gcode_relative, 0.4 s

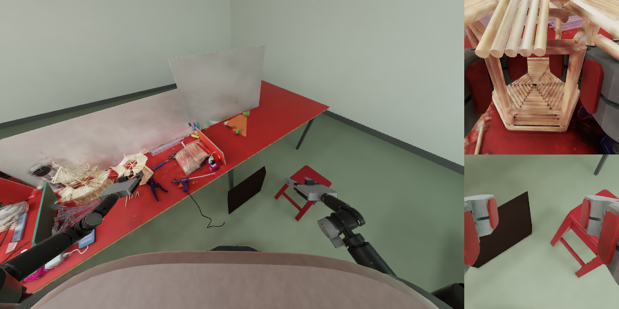R 538 -407 60, 75 0 -67, -1 -100 -2, 106. L 586 670 74, 86 26 -44, 29 -96 -1, 22. Base. Camera 81 1 808, 67 2 -74, 1 -100 -1

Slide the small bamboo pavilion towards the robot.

T2 G91 G1 X0.7 Y-0.3 Z1.7 A-0.2 B-0.5 C0.2 S19.7
